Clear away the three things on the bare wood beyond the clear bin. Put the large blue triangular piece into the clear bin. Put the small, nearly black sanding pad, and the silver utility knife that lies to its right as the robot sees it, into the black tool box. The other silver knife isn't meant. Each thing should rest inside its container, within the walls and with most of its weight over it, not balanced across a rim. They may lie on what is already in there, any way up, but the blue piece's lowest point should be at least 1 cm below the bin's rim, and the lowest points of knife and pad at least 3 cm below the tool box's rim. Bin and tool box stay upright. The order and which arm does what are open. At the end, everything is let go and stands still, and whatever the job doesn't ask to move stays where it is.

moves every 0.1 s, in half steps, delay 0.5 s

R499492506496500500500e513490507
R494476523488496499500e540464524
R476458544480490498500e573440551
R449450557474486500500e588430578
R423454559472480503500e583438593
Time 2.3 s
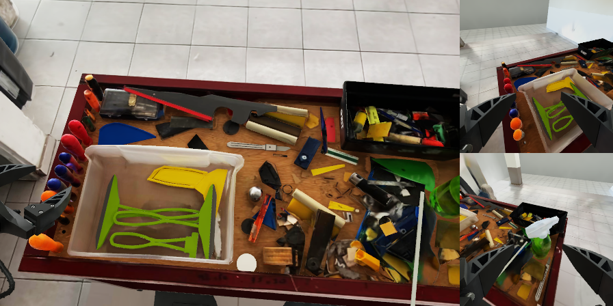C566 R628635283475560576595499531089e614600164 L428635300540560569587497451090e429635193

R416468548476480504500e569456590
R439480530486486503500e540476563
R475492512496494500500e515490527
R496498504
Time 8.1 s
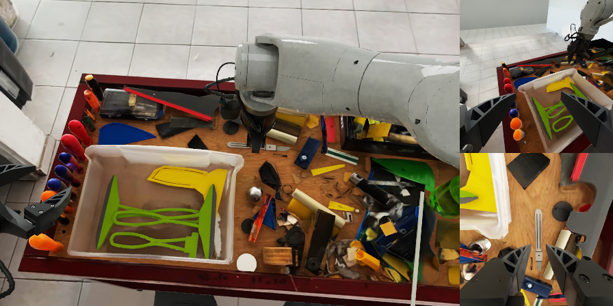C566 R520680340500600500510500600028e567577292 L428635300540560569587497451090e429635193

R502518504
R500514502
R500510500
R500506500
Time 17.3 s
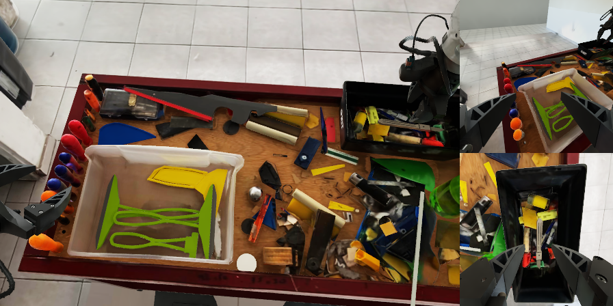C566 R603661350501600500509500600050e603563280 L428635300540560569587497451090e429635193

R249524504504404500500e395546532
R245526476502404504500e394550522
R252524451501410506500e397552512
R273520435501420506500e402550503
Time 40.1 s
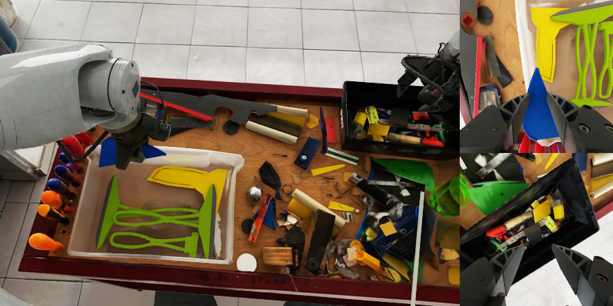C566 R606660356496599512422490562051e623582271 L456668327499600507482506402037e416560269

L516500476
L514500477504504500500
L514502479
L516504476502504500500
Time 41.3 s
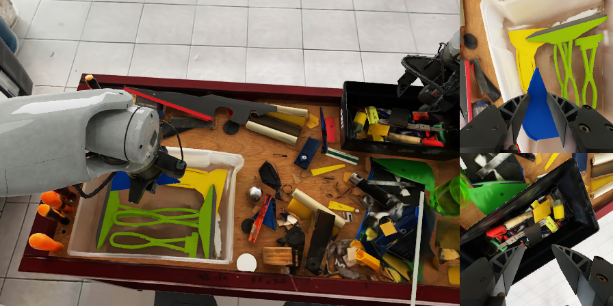C566 R606660356496599512422490562051e623582271 L465670312500599512475512404037e412561264

L502528496
L502528498
L500530500
L500530500
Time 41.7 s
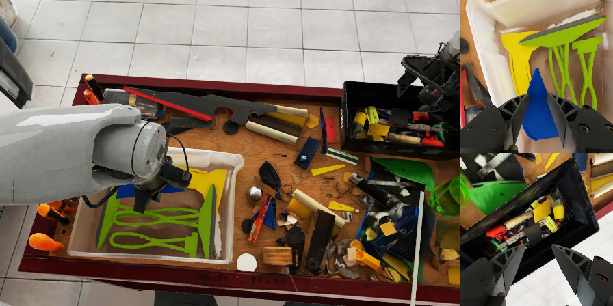C566 R606660356496599512422490562051e623582271 L466675310500599512474512404037e412563265

L500528500
L502528498
L502518498500500500515
L502506498500500500515
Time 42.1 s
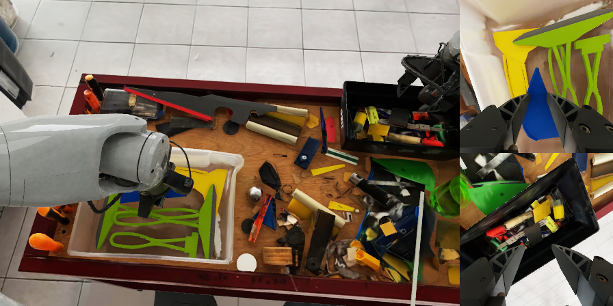C566 R606660356496599512422490562051e623582271 L466680309500599512474512404037e413565268

L502500502500500500510
hold
hold
hold
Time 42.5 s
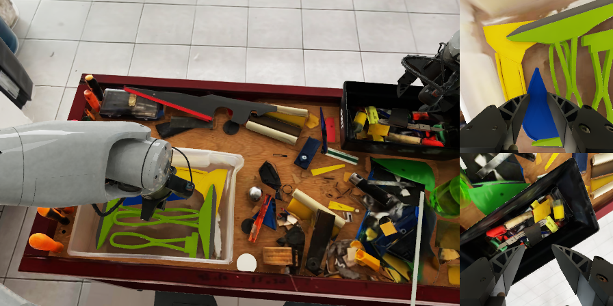C566 R606660356496599512422490562051e623582271 L466685309500599512474512404042e414567271

hold
L500488500
L500476500
L500472502
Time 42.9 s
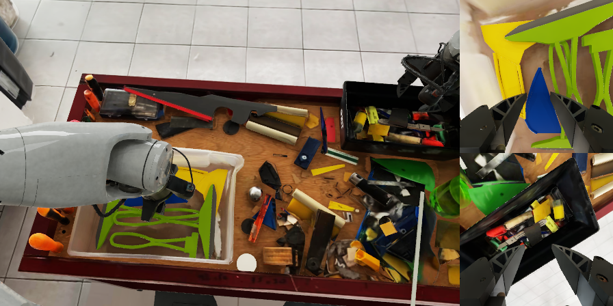C566 R606660356496599512422490562051e623582271 L466685309500599512474512404052e414567271

L500470502
L500470502
L500470502
L500470502
L500470502
L500470502
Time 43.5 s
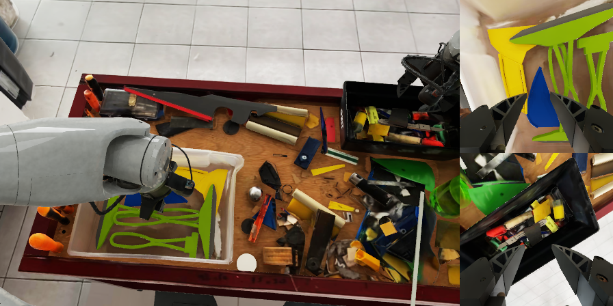C566 R606660356496599512422490562051e623582271 L466680309500599512474511404052e413565269

L500472502
L500472502
L500472500
L500482500
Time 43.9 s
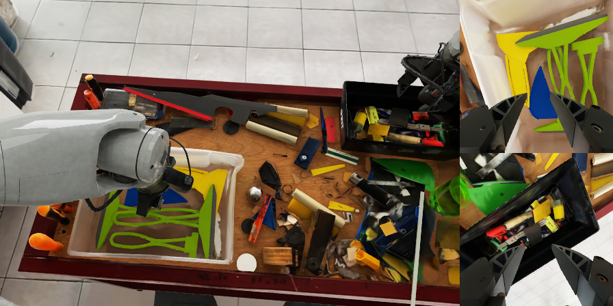C566 R606660356496599512422490562051e623582271 L466674309500599512474511404052e413563266

L500494500
hold
hold
hold
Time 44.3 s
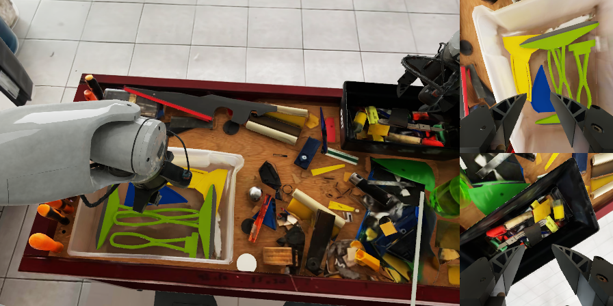C566 R606660356496599512422490562051e623582271 L466669309500599512474511404052e412561263

hold
hold
hold
hold
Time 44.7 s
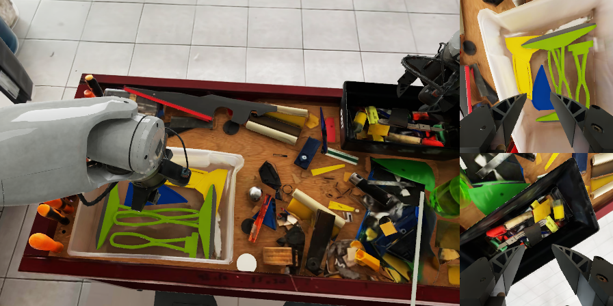C566 R606660356496599512422490562051e623582271 L466668309500599512474512404052e412561262

hold
hold
hold
hold
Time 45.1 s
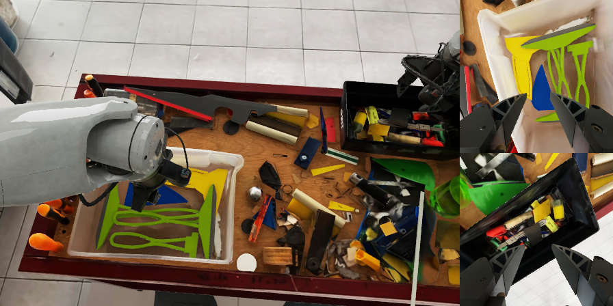C566 R606660356496599512422490562051e623582271 L466668309500599512474512404052e411561262

hold
hold
hold
hold
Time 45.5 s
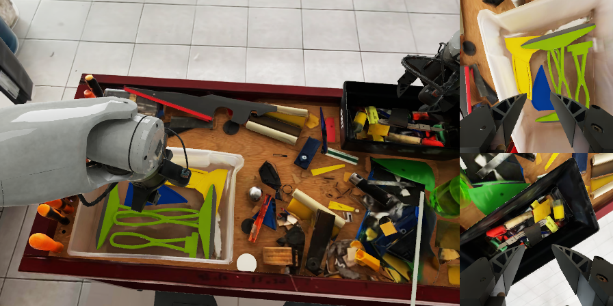C566 R606660356496599512422490562051e623582271 L466668309500599512474512404052e411561262

hold
hold
hold
hold
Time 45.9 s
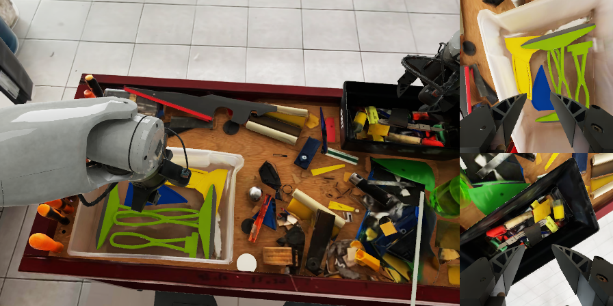C566 R606660356496599512422490562051e623582271 L466668309500599512474512404052e411561262

done
